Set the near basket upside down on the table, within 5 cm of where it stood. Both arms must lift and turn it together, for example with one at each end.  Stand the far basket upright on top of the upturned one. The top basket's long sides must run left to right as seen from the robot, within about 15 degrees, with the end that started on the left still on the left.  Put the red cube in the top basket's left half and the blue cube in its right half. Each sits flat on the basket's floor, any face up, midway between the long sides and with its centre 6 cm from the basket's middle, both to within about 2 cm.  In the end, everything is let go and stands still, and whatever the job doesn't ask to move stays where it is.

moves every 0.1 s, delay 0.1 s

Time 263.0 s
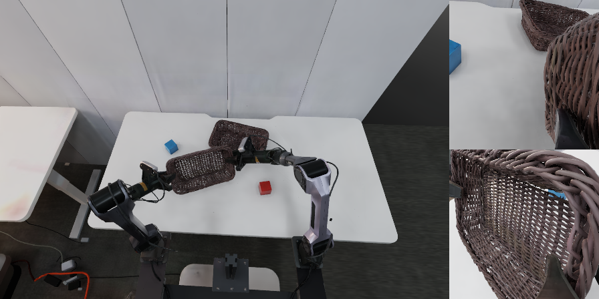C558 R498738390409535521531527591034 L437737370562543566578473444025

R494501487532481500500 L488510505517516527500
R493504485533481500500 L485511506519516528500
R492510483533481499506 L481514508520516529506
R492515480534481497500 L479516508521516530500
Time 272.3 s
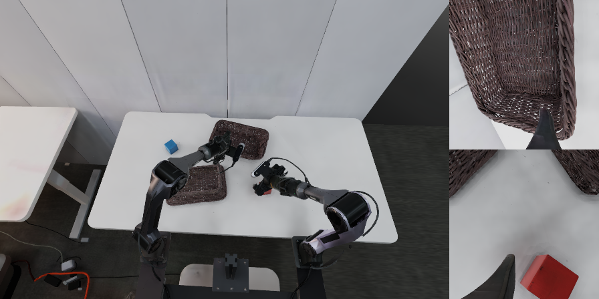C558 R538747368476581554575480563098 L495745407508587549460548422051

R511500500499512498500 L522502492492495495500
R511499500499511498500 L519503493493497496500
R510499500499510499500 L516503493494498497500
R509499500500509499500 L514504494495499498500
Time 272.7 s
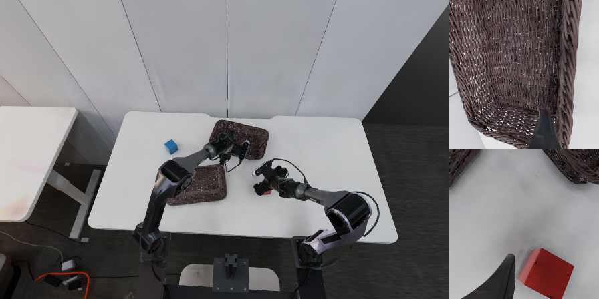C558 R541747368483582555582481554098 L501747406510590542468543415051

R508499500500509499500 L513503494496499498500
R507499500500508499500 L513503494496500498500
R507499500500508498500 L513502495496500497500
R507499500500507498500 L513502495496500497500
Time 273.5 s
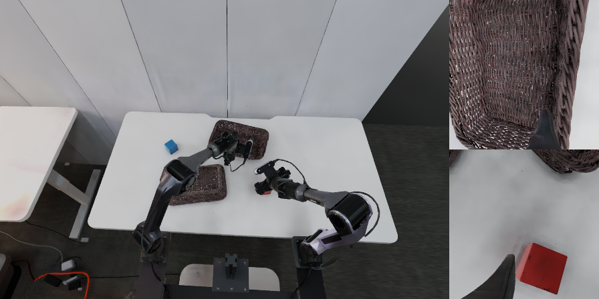C558 R543747367489582556587481545098 L505750406512592538472539412051

R503499501 L505497495
R503499501 L505497495
R502499501 L505498495
L503498497
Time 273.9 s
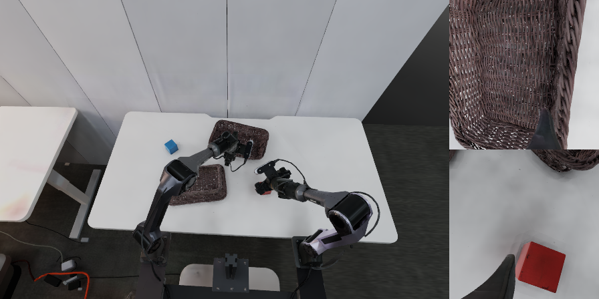C558 R544747367490582556588480544098 L506749405512592537472538412051

L502498499
R499499501
hold
hold
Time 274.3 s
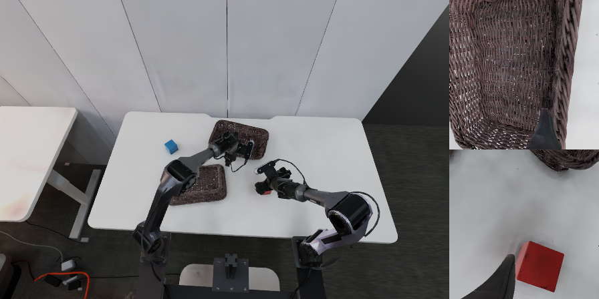C558 R544747367491582556588480544098 L506749405512592536471538412051

hold
L501509506
L502519512
L503529515500500501493
L502534516500499501493
L501532516500499500492
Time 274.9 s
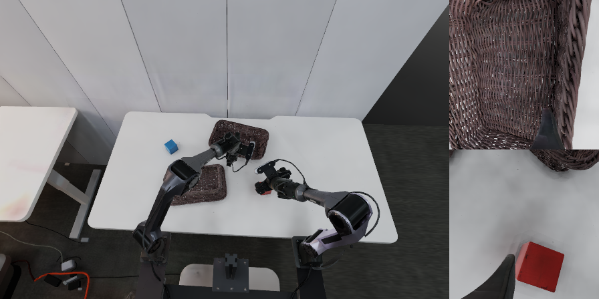C558 R544747367491582556588480544098 L508755407512593536470538412046

L500528516501499499495
L499517513
L498508509
L498502507501500500460
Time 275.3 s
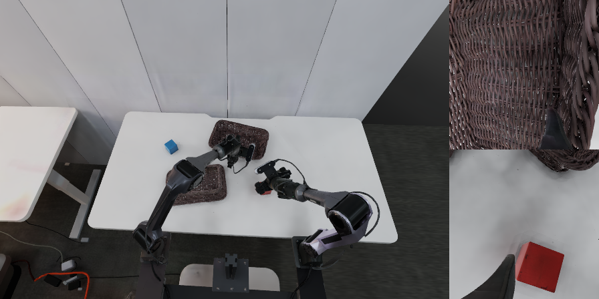C558 R544746367491582556588480544098 L508763410511593535471537412040

L498501506501500500460
L498501505501500500475
L496503503500499500487
L497503503500499500487
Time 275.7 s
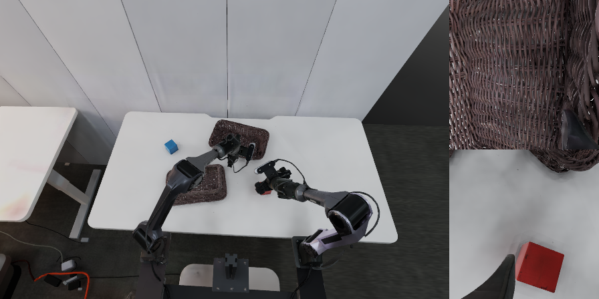C558 R544746367491582556588480544098 L509762411512593536470538412014

L498502502500500500487
L498492501
L498483501
L498472501
L499462501
L501456501
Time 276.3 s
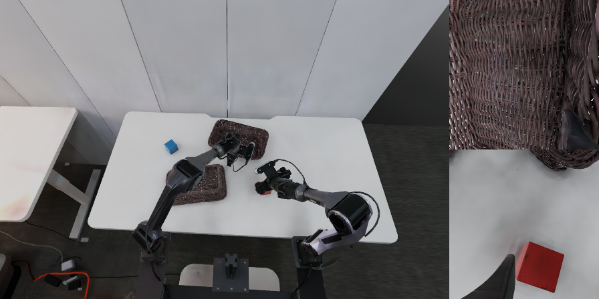C558 R544746367491582556588480544098 L508761410510593534470536412014

L504452503503500498490
L505462503503500497490
L504473503503500497490
L503482502502500498490
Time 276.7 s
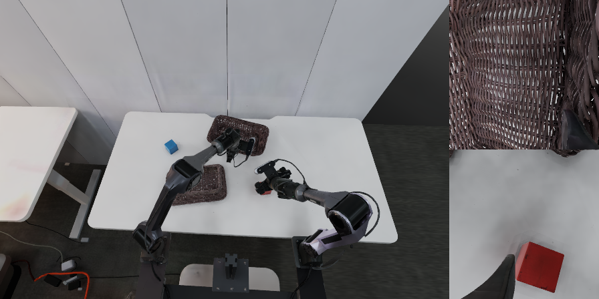C558 R544746367491582556588480544098 L507752411510593534470535411014

L503486502
L503485502502500498490
L503486502503500498490
L503488502502500498490
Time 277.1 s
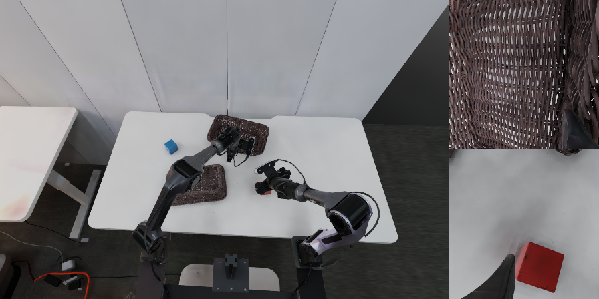C558 R544746367491582556588480544098 L508751411510593534470536411014

L502490502
L502495501
hold
hold
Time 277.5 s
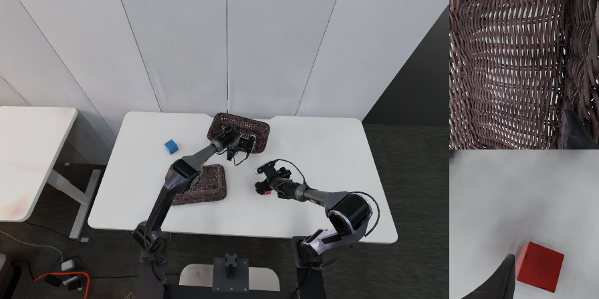C558 R544746367491582556588480544098 L508748411511593536471537412014

hold
L497489495500498500490
L493478490500496499490
L487475481500494499490
L482478473500492500490
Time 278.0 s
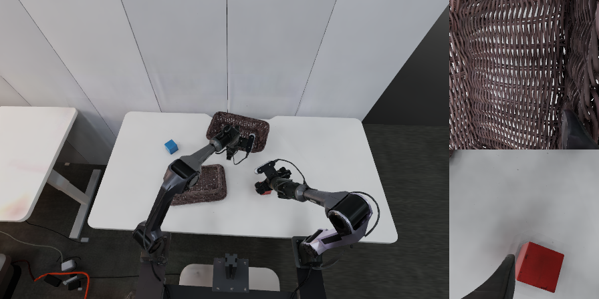C558 R544746367491582556588480544098 L507744410511593536473538411014

L479486468500492500490
L479491467500492500490
L480493467501493500490
L480493467501494500490
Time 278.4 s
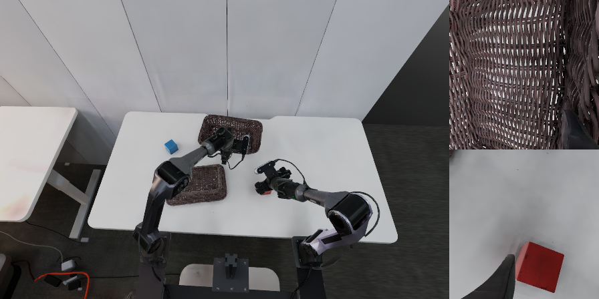C558 R544746367491582556588480544098 L499737400508593536482537409014

L480494467501495500490
L479495467501495501490
L479497467501495501490
L478498467501496501490
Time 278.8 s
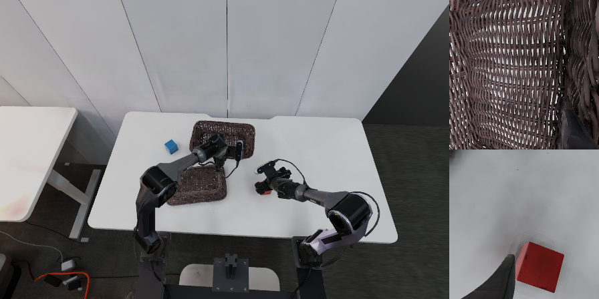C558 R544746367491582556588480544098 L491733389506593537489537408014

L478500467501496501490
L477501467501496501490
L477502466501495501490
L477503466501495501490
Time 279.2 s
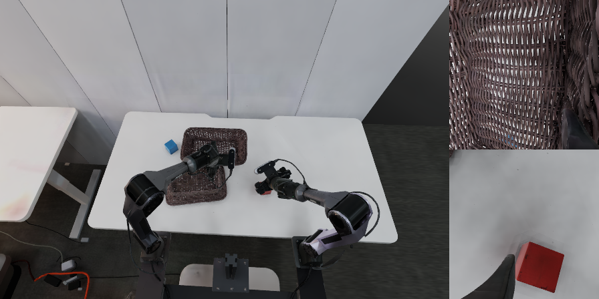C558 R544746367491582556588480544098 L483732378503592538494538408014

L477504466500495501490
L477505467500495501490
L476507467500496501490
L475508467500496501490
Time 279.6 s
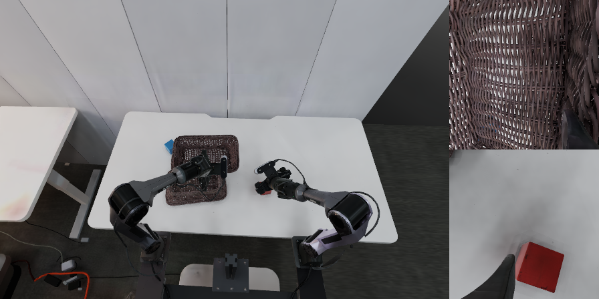C558 R544746367491582556588480544098 L474731367501592538501538408014

L476512467500496501490
L477515469500496501490
L484513479
L488517486501498501490
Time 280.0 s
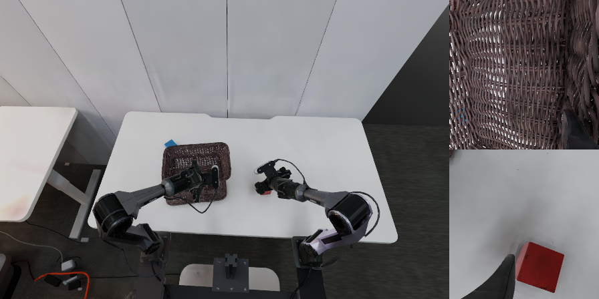C558 R544746367491582556588480544098 L466733357499592538506538408014

L491521490
L492523491501499502490
L494518493
L496516496
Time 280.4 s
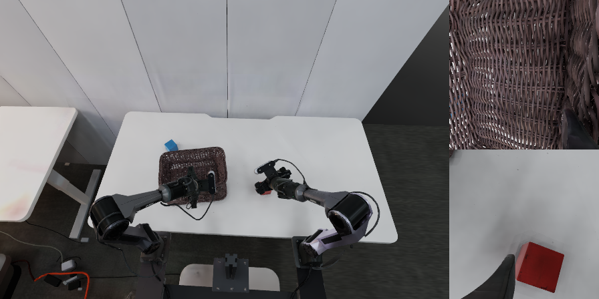C558 R544746367491582556588480544098 L463738353499592540509540409014

L497517498
L498518498
L498518498499502503490
L497514497498501503490
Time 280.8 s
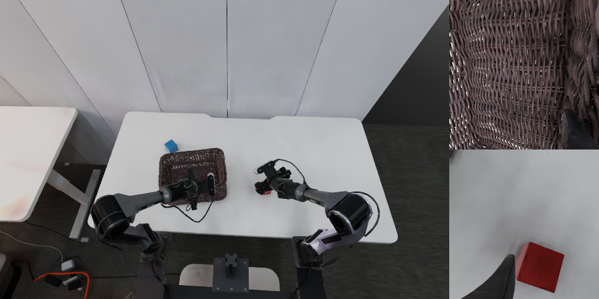C558 R544746367491582556588480544098 L463741353499591540510540409014

L497514497498501503490
L497515497498501503490
L496517497499501503490
L496515498499501503490
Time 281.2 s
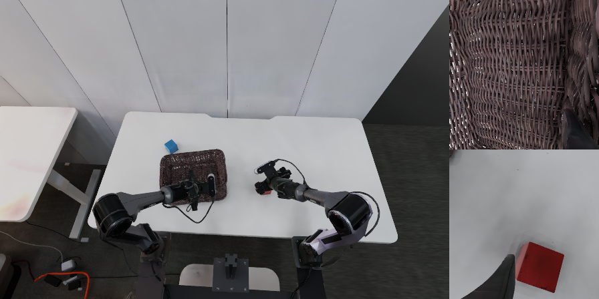C558 R544746367491582556588480544098 L463743353500592540510540409014

L496512498499501503490
L496509498498501503490
L496508497498501503527
L496508497498501504527
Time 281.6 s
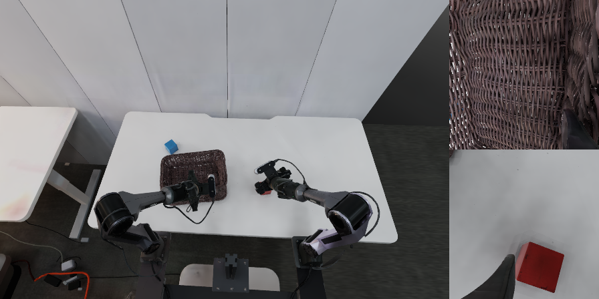C558 R544746367491582556588480544098 L463744353500591541510540409020

L496508497498501503520
L496508497498501503500
L496506497
L497504498
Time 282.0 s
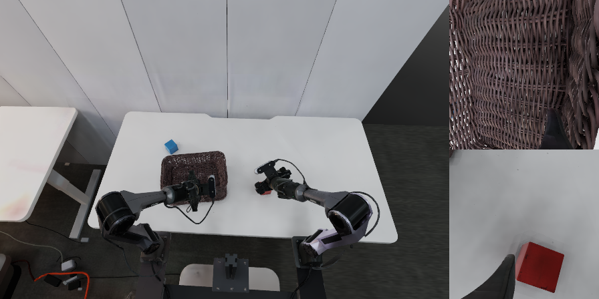C558 R544746367491582556588480544098 L463746353499592540508540409040

L498502499
hold
hold
hold
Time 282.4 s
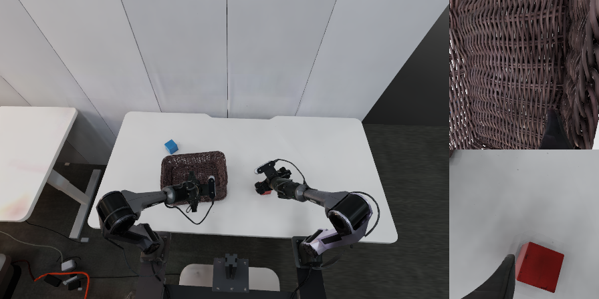C558 R544746367491582556588480544098 L463746353498592539507539408040

hold
R502489499 L500490495
R503479499 L500479491
R510473499 L500468487500499500500
R516473499499501500500 L502461485500498499500
R524477499 L500465494500490497500
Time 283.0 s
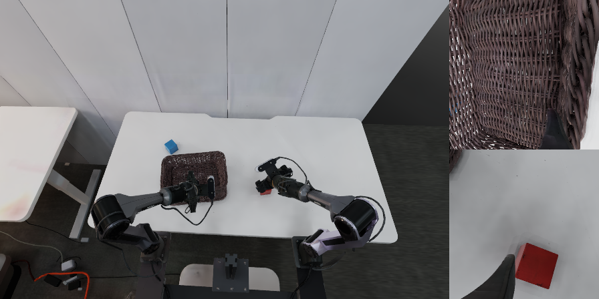C558 R545739367490582556588481544098 L462739350497592540507540408040

R529481500497501499500 L497471504500483496500
R532483501 L495480513500478495500
R532484501 L494484518500475494500
R532485501 L493490521499475494506
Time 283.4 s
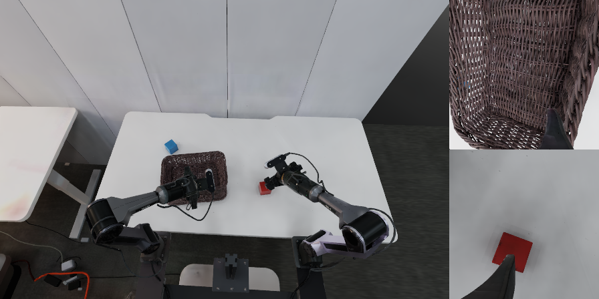C558 R554735367492584554588481543098 L461732352494592539522539411040

R532485500 L492493523499475494506
R532485500 L492494524500475494507
R533486500 L492495525500474493500
R533486500 L492495526500474493506
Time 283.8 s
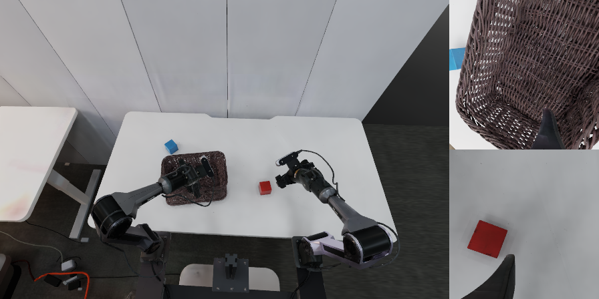C558 R565731367492584554588481544098 L459730360489592537547537420048

R533486500 L491495526500474493500
R532486500503499501500 L491495527501475492506
R531487500504499501500 L491495528501475492500
R519490500503499501500 L490496529501475492507
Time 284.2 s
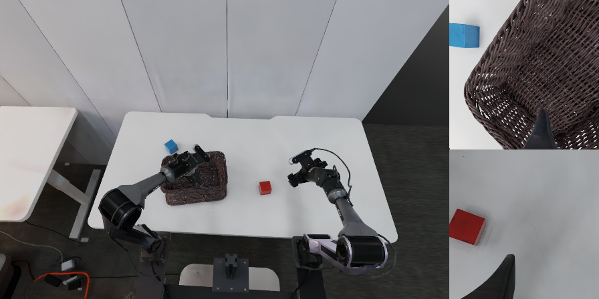C558 R577727366491584554588481543098 L455730370486593533572533439056

R508493501 L490496530501475492505
R502495501 L489497531502475492507
R501496501 L488498531502475492505
R501496501 L486500532502475492507
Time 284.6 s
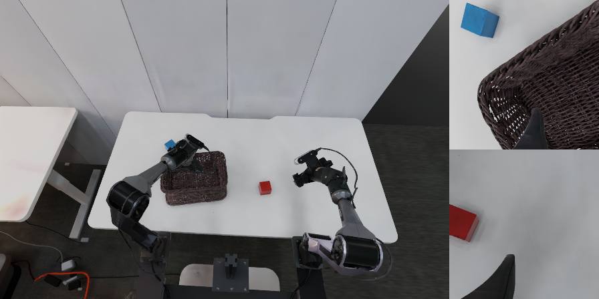C558 R579726366490583555588481544098 L452730380484594530588527460065

R501496501 L485501532502475492505
R501496501 L484503533502475492507
R501498501 L483504533502475493505
L482507533501475493506
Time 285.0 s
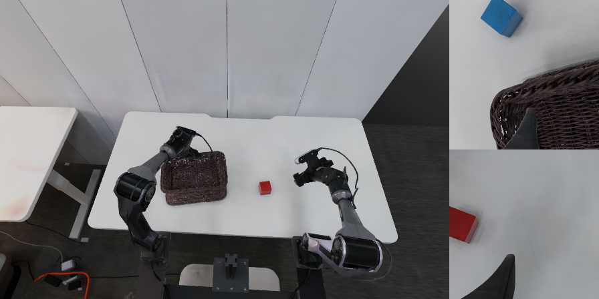C558 R579725366490583556588481544098 L447732392483595528597521485074

L481508532502475493500
L481510532502475493500
L481511532503475493500
L481513532503475493500
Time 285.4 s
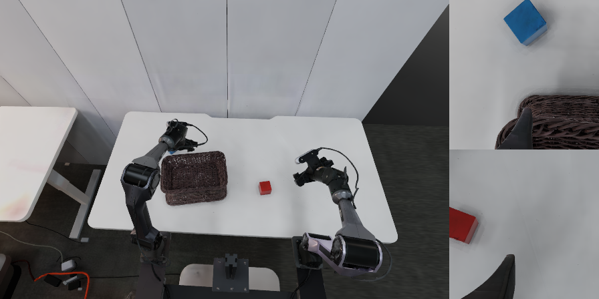C558 R579725366490583556588481544098 L440737403482595524598515512077

L481514531504475494500
L481516531504475493500
L481516530505475493500
L488509522504483495500
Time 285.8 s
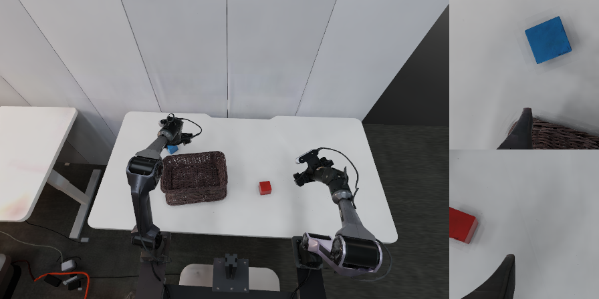C558 R579725366490583556588481544098 L434743411481596522593511535077

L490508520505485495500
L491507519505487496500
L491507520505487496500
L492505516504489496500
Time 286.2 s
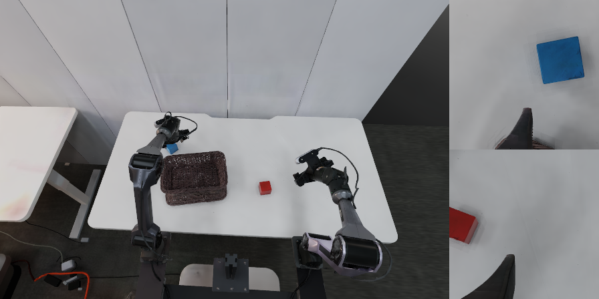C558 R580725366490583556588481544098 L430749417481596521586506551077

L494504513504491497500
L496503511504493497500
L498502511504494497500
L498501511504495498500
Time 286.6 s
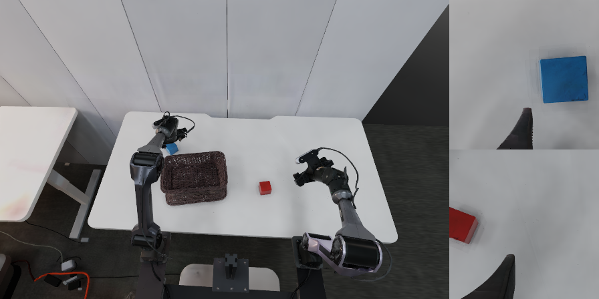C558 R580725366490583556588481544098 L428752419481596521582504557077

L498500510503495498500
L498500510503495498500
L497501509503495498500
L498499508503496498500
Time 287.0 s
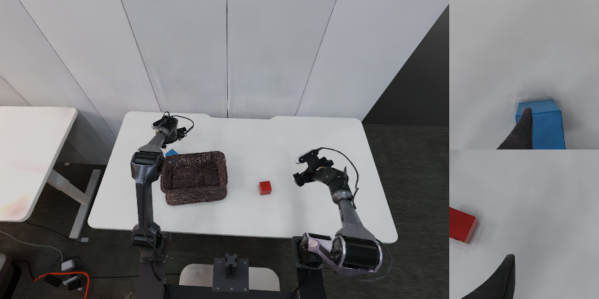C558 R580725366490583556588481544098 L427754421481596521579503561077

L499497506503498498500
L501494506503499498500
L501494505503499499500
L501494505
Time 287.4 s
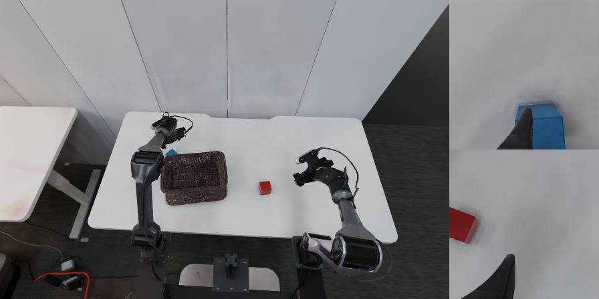C558 R580725366490583556588481544098 L426755422481596521579502562077

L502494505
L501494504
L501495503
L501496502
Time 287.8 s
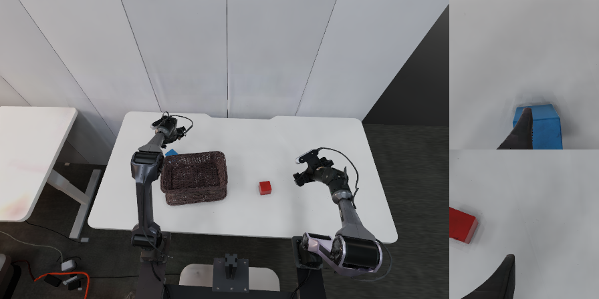C558 R580725366490583556588481544098 L427754423482596522578501562077

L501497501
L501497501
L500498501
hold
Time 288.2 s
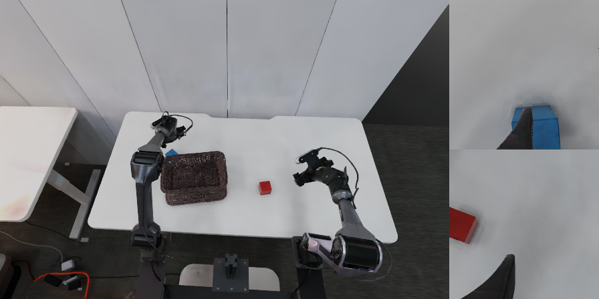C558 R580725366490583556588481544098 L427754423482596523578500563077

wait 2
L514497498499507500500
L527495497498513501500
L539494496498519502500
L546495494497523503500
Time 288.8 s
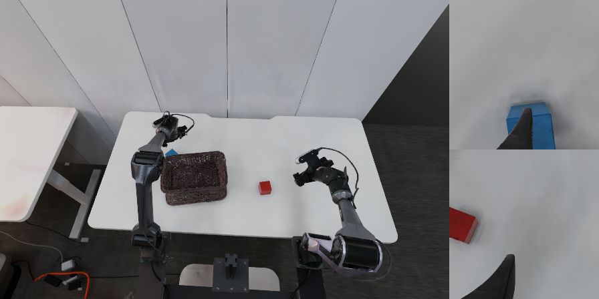C558 R580725366490583556588481544098 L432752423483595525583500555077

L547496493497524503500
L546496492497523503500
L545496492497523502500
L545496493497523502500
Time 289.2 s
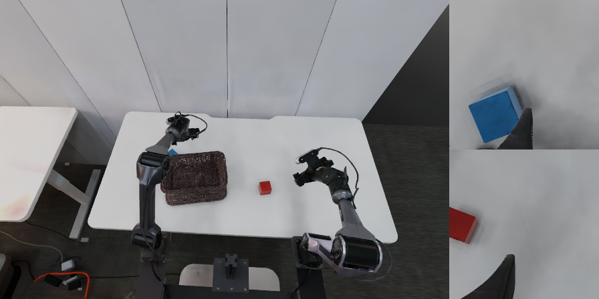C558 R580725366490583556588481544098 L447750422488595527595503533077

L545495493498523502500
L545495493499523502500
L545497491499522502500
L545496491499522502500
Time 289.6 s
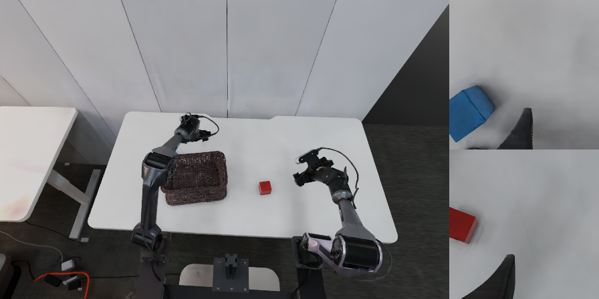C558 R580725366490583556588481544098 L461748420494595530600504509077

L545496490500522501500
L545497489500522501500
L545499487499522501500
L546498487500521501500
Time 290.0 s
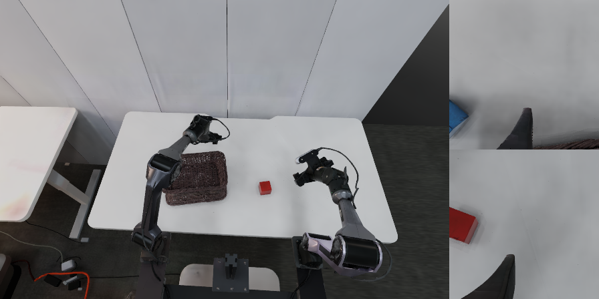C558 R580725366490583556588481544098 L475746417501595531599504486077

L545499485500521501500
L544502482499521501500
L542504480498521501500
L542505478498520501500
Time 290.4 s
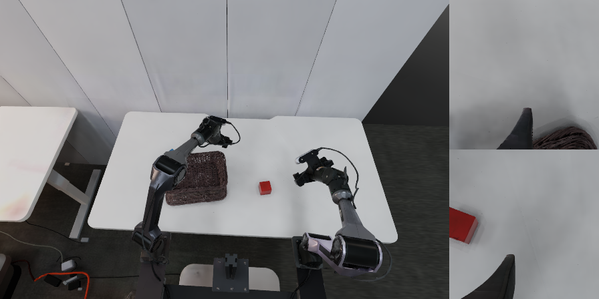C558 R580725366490583556588481544098 L489743413509594532593504464077

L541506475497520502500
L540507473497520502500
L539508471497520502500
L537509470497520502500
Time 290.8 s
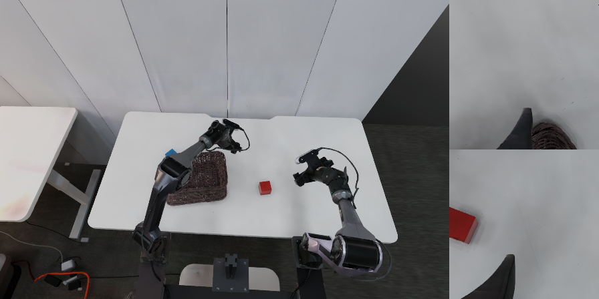C558 R580725366490583556588481544098 L502743406515595529584503446077

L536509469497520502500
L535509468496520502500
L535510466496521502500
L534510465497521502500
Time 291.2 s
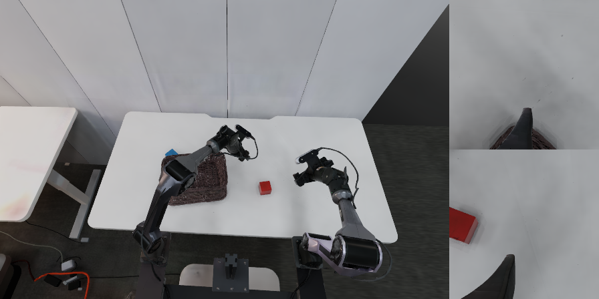C558 R580725366490583556588481544098 L511744398520595524572503431077

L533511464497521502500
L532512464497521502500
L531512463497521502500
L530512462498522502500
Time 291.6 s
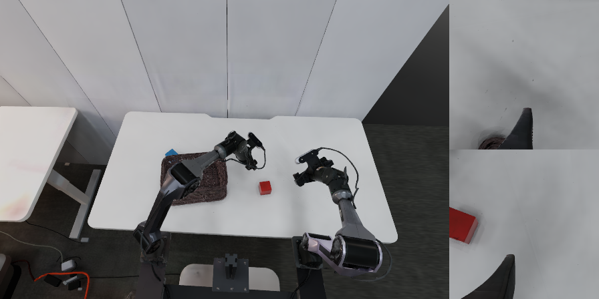C558 R580725366490583556588481544098 L523745387524595517553502415077

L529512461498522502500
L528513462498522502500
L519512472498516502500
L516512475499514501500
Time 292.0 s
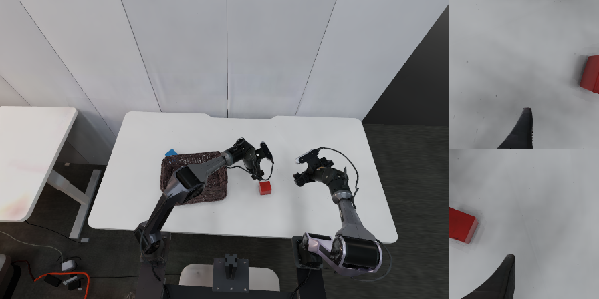C558 R580725366490583556588481544098 L532747376528595511533501406077

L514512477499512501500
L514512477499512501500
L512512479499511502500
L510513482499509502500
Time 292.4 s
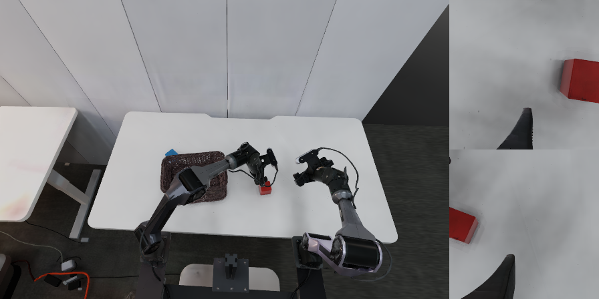C558 R580725366490583556588481544098 L536748370529595508523502403077

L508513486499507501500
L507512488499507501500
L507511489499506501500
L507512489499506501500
